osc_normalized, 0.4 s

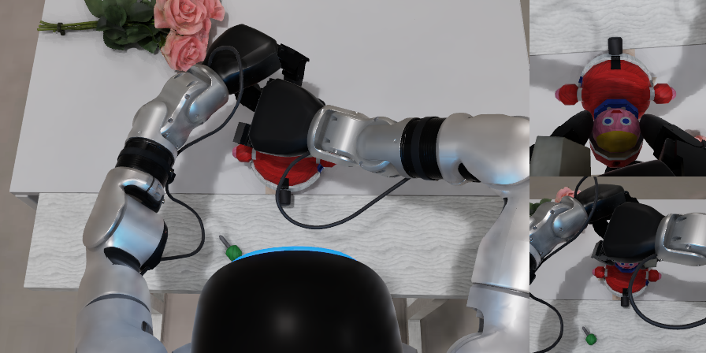R 313 16 132, 22 -1 -97, 10 99 2, 43, tips -11 51 128, -16 102 125, -48 36 55. L 381 9 134, -19 -53 -83, 63 -71 31, 0, tips 14 82 119, 14 86 124, 51 47 52. Camera -1 2 845, 35 5 -93, -1 -100 -6

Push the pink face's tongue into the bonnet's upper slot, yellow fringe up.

[-0.027, 0.012, -0.014, -0.002, 0.022, 0.021, -0.13, -0.001, -0.006, 0.001, 0.000, 0.000, 0.000, 0.000, 0.000, 0.000, 0.020, 0.008, 0.017, -0.006, -0.014, 0.020, 1.00, 0.000, 0.000, 0.000, 0.000, 0.000, 0.000, 0.000, 0.000, 0.000]
